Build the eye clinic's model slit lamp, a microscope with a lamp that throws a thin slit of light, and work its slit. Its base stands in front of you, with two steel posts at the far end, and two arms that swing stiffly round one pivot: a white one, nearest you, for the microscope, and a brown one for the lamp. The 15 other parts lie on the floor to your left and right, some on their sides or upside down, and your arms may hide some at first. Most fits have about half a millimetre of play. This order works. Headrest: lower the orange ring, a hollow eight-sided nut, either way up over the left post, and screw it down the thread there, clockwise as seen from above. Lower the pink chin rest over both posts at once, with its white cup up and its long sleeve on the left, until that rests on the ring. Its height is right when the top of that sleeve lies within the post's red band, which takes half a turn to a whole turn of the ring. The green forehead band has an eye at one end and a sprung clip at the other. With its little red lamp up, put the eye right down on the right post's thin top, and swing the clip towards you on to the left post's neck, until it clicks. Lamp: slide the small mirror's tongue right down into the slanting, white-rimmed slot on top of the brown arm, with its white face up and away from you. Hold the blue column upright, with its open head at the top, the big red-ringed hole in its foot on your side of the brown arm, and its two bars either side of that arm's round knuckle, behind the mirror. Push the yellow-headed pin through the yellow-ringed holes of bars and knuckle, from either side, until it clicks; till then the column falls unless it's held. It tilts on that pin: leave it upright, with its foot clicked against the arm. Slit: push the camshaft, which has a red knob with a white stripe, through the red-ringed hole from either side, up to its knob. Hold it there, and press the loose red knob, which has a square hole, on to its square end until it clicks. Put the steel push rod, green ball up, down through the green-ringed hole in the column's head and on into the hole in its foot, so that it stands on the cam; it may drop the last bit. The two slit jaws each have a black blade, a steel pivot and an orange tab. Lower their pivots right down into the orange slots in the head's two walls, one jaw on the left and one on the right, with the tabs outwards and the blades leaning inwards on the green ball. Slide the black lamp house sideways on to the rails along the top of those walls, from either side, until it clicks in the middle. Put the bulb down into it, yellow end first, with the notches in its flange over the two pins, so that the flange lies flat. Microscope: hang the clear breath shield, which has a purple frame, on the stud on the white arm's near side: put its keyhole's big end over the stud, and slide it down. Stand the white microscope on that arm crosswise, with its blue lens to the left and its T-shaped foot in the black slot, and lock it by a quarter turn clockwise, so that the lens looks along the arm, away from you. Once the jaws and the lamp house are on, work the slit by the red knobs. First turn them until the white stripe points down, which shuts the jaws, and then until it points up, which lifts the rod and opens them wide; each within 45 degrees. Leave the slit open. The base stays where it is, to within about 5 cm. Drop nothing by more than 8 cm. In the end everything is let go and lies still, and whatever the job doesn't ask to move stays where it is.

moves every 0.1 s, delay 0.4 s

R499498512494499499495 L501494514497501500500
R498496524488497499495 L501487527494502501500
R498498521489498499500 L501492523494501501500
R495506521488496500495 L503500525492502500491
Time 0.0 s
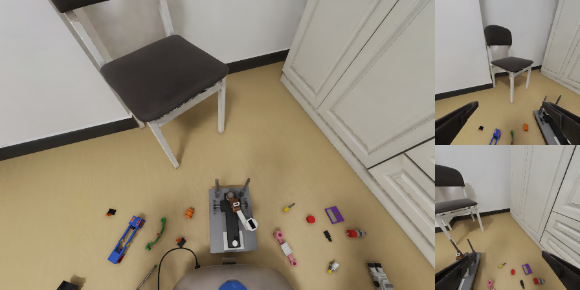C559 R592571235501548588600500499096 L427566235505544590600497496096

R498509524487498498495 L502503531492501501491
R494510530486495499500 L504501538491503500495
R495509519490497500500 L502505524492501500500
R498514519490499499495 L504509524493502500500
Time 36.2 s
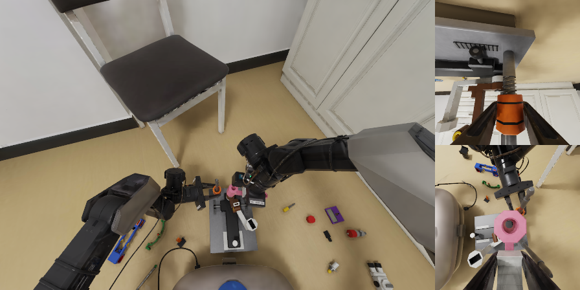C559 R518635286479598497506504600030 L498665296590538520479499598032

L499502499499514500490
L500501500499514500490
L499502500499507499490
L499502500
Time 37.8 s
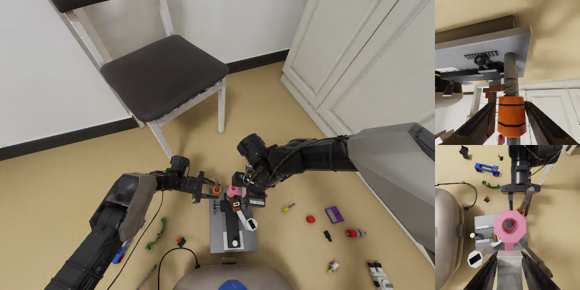C559 R518635286479598497506504600030 L498666295592538492509500600042

L503488503502484499500
L503494499501484499500
L502501495500484500500
L502502495500485500500
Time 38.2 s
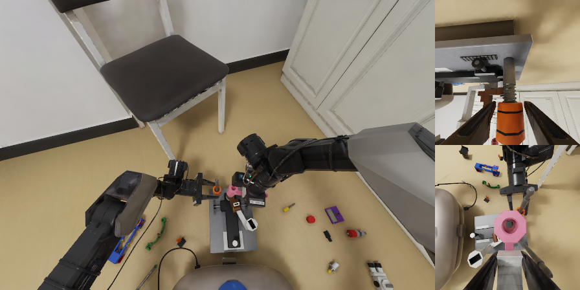C559 R518635286479598497506504600030 L497667296592539504495500600042

L502501496500485500500
L501499497501484500500
L501499497501484500500
L501500497500484499500
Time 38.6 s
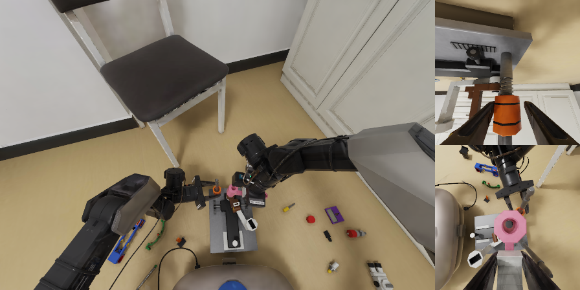C559 R518635286479598497506504600030 L498665297588538527471500596043

L500500498500484499500
L501500498500491500478
L502500497500498500478
L501500499500500500488
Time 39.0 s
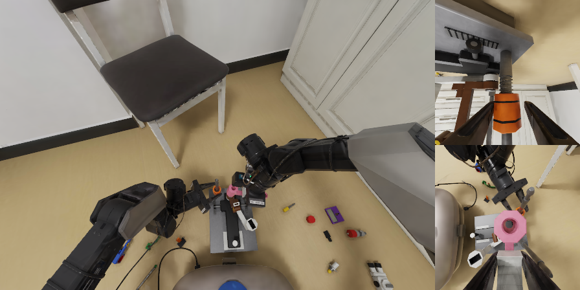C559 R518635286479598497506504600030 L497665298579538547449499586043

L500500499500500500489
L500500500500500500489
L501499500
L500497502501506500490
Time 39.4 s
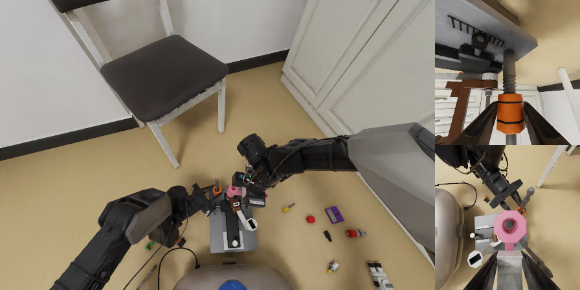C559 R518635286479598497506504600030 L498665297574537556440499580033

L499496504501512500490
L499498503500515500490
L499498502500514500490
L499499502500514500490
L499500501500514500490
L499500501499514500490
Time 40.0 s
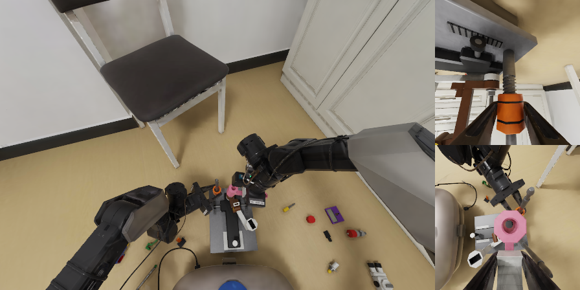C559 R518635286479598497506504600030 L498665297580537547449499586033

L499500501499514500490
L498503498498514501490
L498506496498514501490
L498504497498514500490
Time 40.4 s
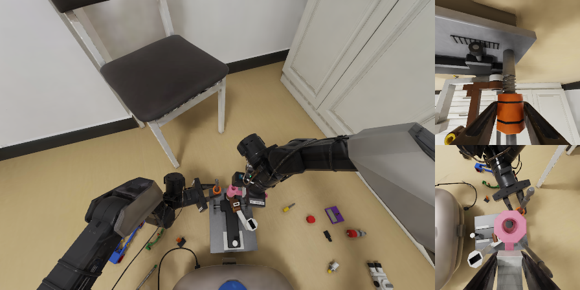C559 R518635286479598497506504600030 L498665296588537530469499595033

L498502499498514500490
L499502499499513500490
L499501500499513500490
L499502500499508499514
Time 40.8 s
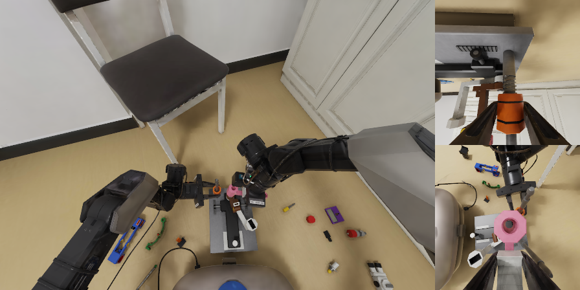C559 R518635286479598497506504600030 L498665296592538510489499599033

L499503500499502499511
L499504498499500500507
hold
hold
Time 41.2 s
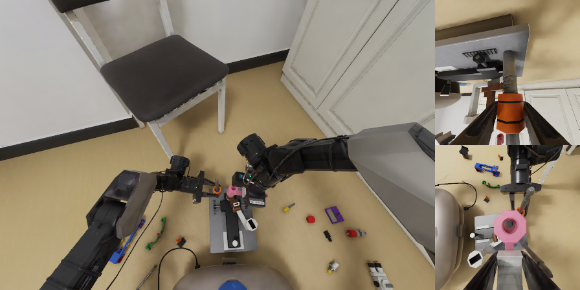C559 R518635286479598497506504600030 L498665296592538493508499600034

hold
L501498502501493500500
L503495505502486500500
L503492502502484500500
L502490503503483499500
L503494499502484499500
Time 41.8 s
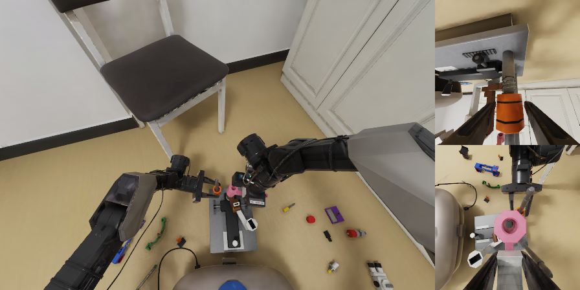C559 R518635286479598497506504600030 L498666296592538494507499600043

L502501494500485500500
L501502495499485500500
L502500496500484500500
L502499498501484500500
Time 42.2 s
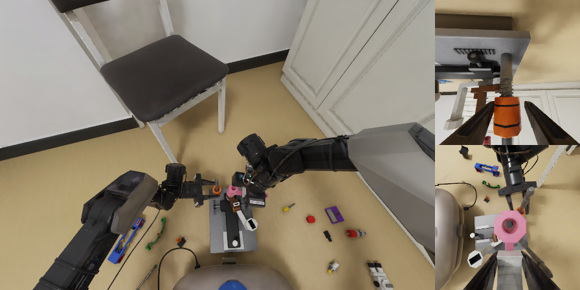C559 R518635286479598497506504600030 L498666297591538516483499599043

L502500497500484500500
L501500498500484499500
L501500498500484499500
L501500498500491500478
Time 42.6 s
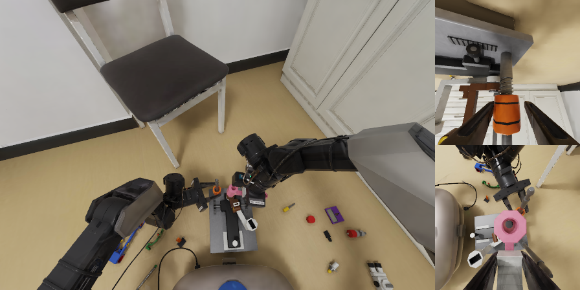C559 R518635286479598497506504600030 L497665298585538537460499592043

L502500498500498500478
L501499500500500500487
L501499500500500500488
L500499500500500500488
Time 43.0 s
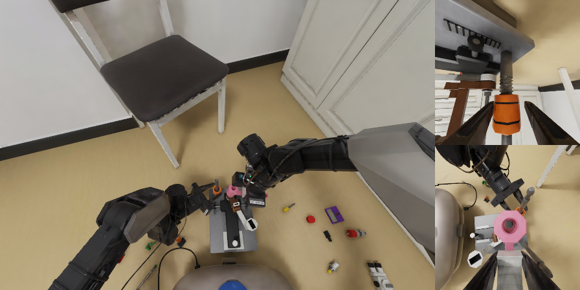C559 R518635286479598497506504600030 L497665298575537555441500581038

L500497502501506500490
L499495504501512500490
L499497502500515500490
L499498502500514500490
L499498502500514500490
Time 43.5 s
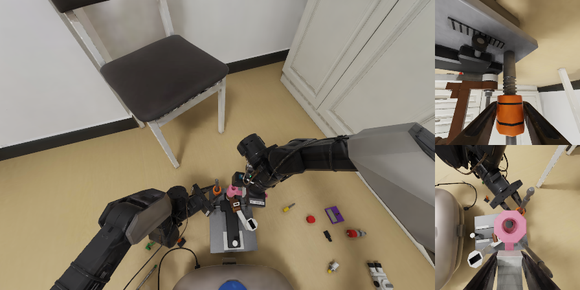C559 R518635286479598497506504600030 L498665297575537555441500581034

L499499501500514500490
L499499501500514500490
L499499501500514500490
L498502499499512500490
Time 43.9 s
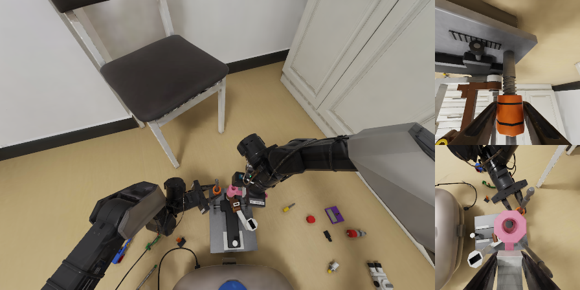C559 R518635286479598497506504600030 L498665297584537538459499591034

L498504498498511500490
L498504497498509500490
L498503498498510500490
L499502499499513500490
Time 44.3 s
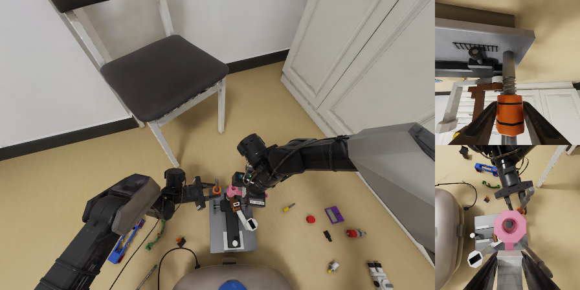C559 R518635286479598497506504600030 L498666296590537521478498598034

L499501499498514500490
L499501500499514500490
L499501500499508499490
L499502499
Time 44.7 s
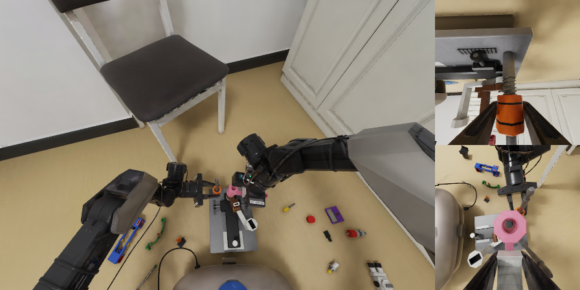C559 R518635286479598497506504600030 L498666296592538506494498600034

L499503498
hold
hold
L499500501500500500514
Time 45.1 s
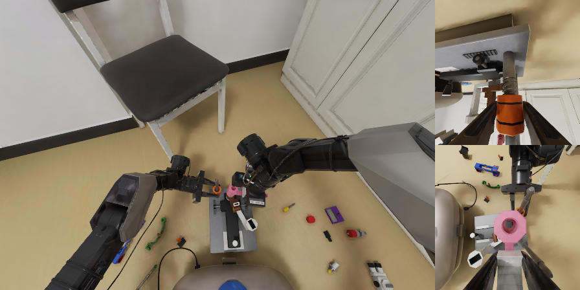C559 R518635286479598497506504600030 L498666296592538491509500600034

L499500500500500500510
L499501500500500500506
hold
hold
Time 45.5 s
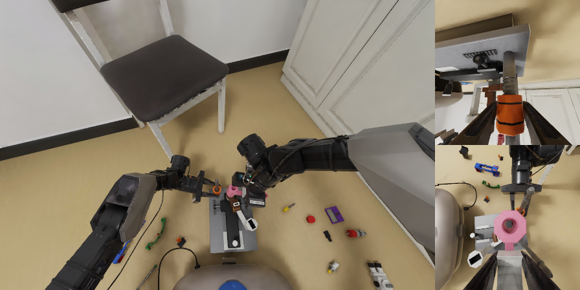C559 R518635286479598497506504600030 L498666296592537491510500600035

hold
L503497502501493500500
L505494506503486500500
L504491503502483500500
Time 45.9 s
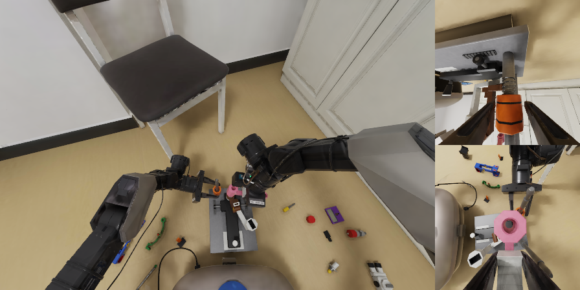C559 R518635286479598497506504600030 L498666296592538491509500600044

L503487504503482499500
L503492500502483499500
L502500495500485500500
L502501495499485500500
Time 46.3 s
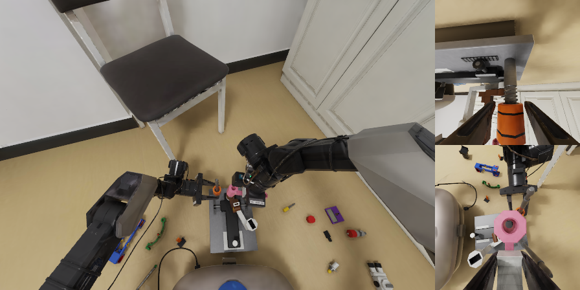C559 R518635286479598497506504600030 L497668296592539503496501600044

L503499497500484500500
L503499497500484499500
L503499497500484499500
L502500497500484500500
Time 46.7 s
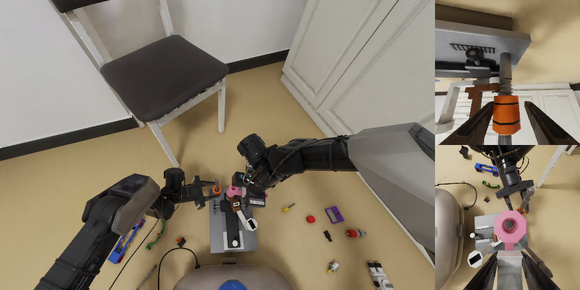C559 R518635286479598497506504600030 L497666298588538527471499596044

L501500497500484500500
L502500497500491499477
L502501496499498499477
L501500499499500500488
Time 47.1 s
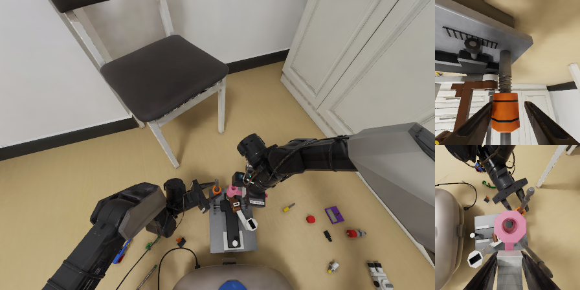C559 R518635286479598497506504600030 L497665298579538548449499586044

L501500500500500500490
L500499500500500500490
L500499500500500500490
L500497503501506500490
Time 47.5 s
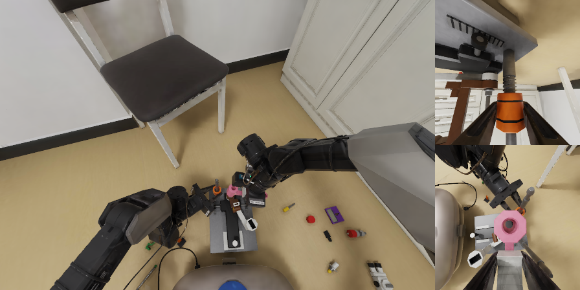C559 R518635286479598497506504600030 L498665297574537556440499580032

L499496504501512500490
L499497503500515500490
L499498503500514500490
L499498503500514500490
L499498502500514500490
L499499502500513500490
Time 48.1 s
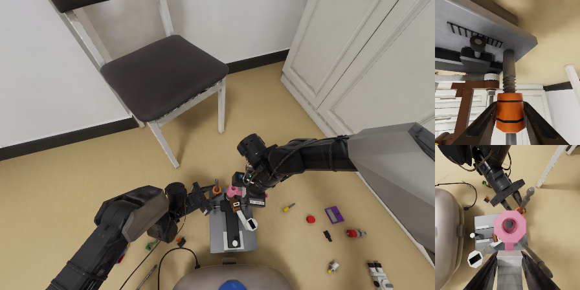C559 R518635286479598497506504600030 L498665297580537547450499586032

L499500502500513500490
L498503499499514500490
L498505497498514500490
L498504498498514500490
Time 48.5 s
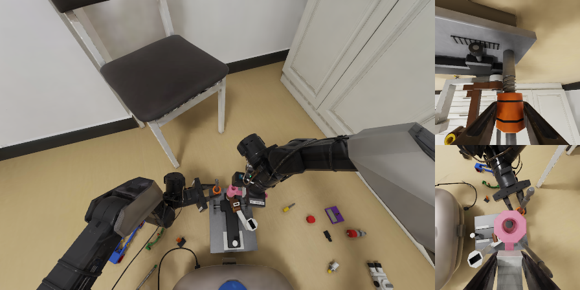C559 R518635286479598497506504600030 L498665297588537529469499595032

L498503499499514500490
L499502499499514500490
L499502500499513500490
L499502500499507500514
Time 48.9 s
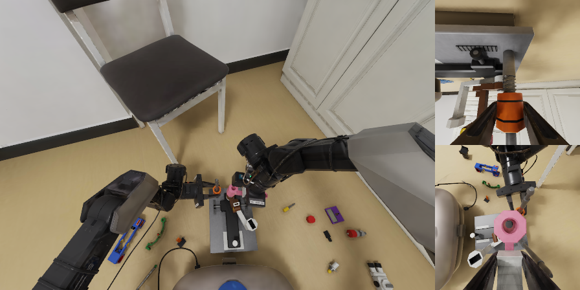C559 R518635286479598497506504600030 L498665296592537510489499599032

L499503500499502500512
L499503499499500500508
hold
hold
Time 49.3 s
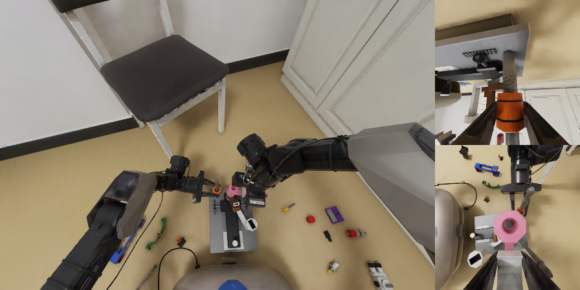C559 R518635286479598497506504600030 L498665296592538493508499600033

hold
L501498502501493500500
L503495505502486500500
L503492503502484500500
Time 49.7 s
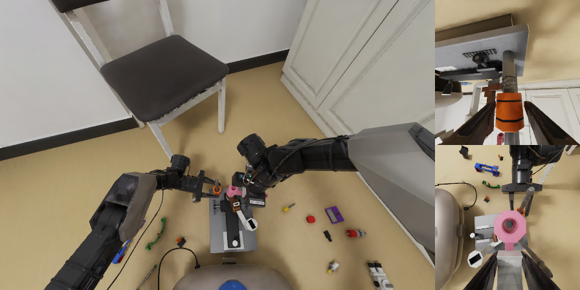C559 R518635286479598497506504600030 L498665296592538492509500600042

L502489505503484499500
L503493501502484499500
L503500495500484500500
L502501495500484500500
L503500496500485500500
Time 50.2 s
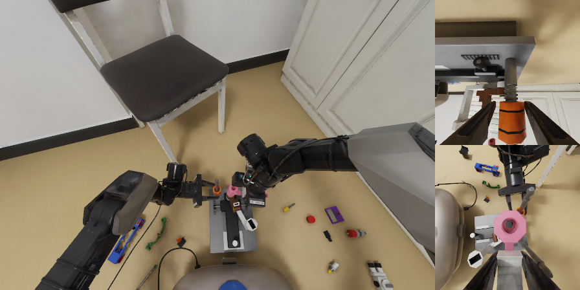C559 R518635286479598497506504600030 L497667296592539509489501599042

L503499498501484500500
L502500498501484500500
L502499498500484499500
L501499499500484499500
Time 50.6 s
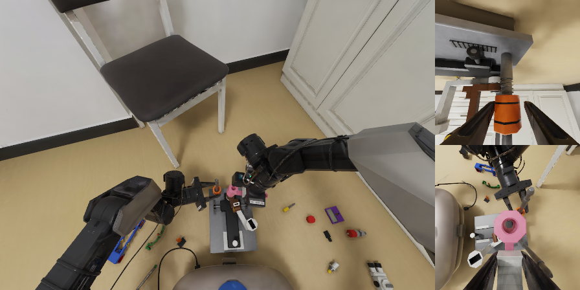C559 R518635286479598497506504600030 L497666297587538532465499594043

L502500498500491500478
L502500498500498500478
L501499500500500500488
L501499500500500500488
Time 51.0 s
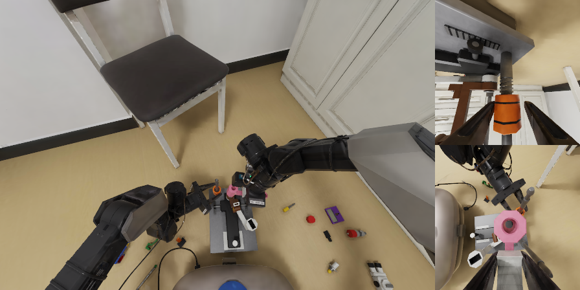C559 R518635286479598497506504600030 L497666298577538552444500583043

L501499501500500500488
L500497502501506500490
L499495505501512500490
L499497503500515500490
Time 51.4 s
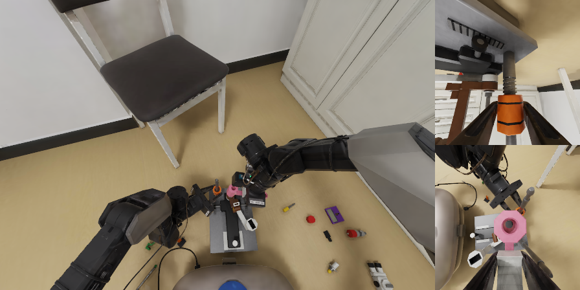C559 R518635286479598497506504600030 L498666297574538556440499580034

L500498502500514500490
L500498503500514500490
L499499502500514500490
L499499501500514500490
L499499501499514500490
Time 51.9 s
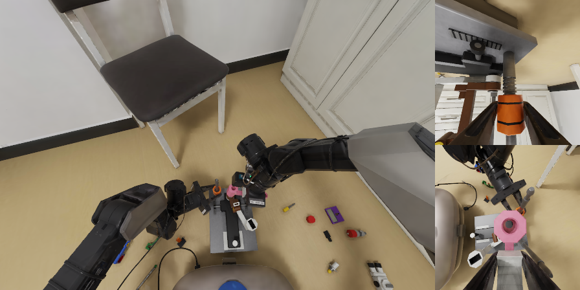C559 R518635286479598497506504600030 L498666297582538543454499589034

L499502500498512500490
L499504498498511500490
L499504497499509500490
L499502499499510500490
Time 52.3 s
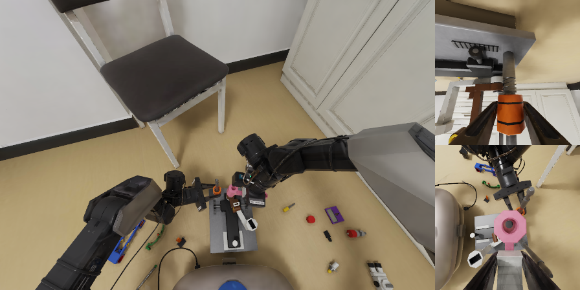C559 R518635286479598497506504600030 L498666296589538525474498597034

L499502499499513500490
L499501499499514500490
L500501500499514499490
L500501500499508499490
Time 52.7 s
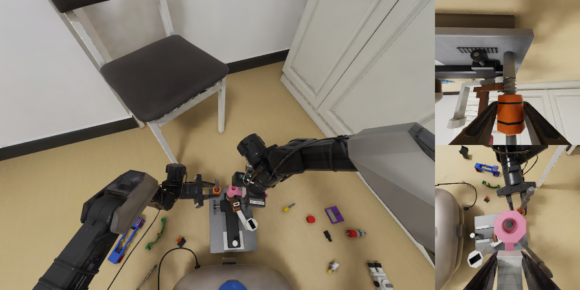C559 R518635286479598497506504600030 L498666296592538510490499599034

L500502499
L500503498
hold
hold
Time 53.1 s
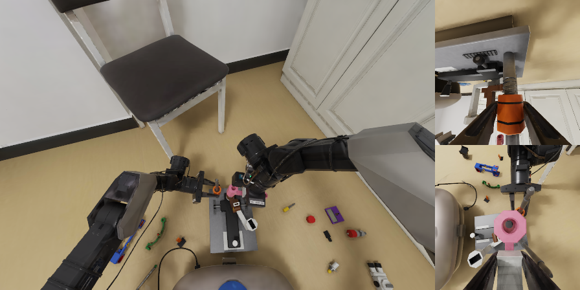C559 R518635286479598497506504600030 L498666296592538493508499600034

L500500500500500500514
L500500500500500500510
L500500500500500500506
hold
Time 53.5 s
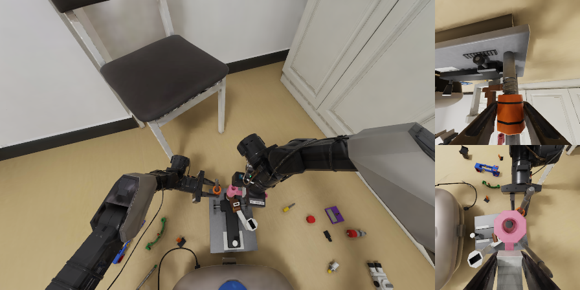C559 R518635286479598497506504600030 L498666296592537491510500600034

hold
hold
L502497503501493500500
L504494506502486500500
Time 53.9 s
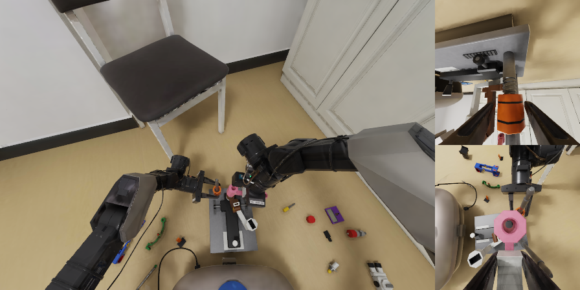C559 R518635286479598497506504600030 L498666296592537491510500600043

L503491504502483500500
L503488504503483499500
L503492500502484499500
L501500496500484500500
L501502495499484500500
L502500496500484499500
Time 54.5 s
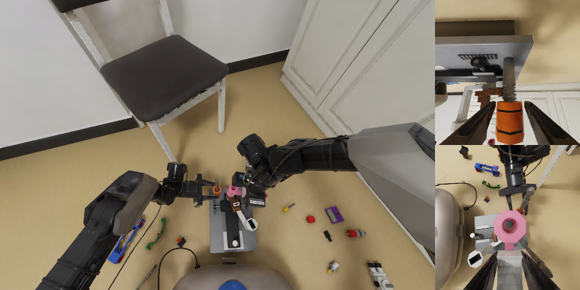C559 R518635286479598497506504600030 L498667297592539510489500599043

L502499498500484499500
L501500497500484500500
L501500497500485500500
L501499498500485499500
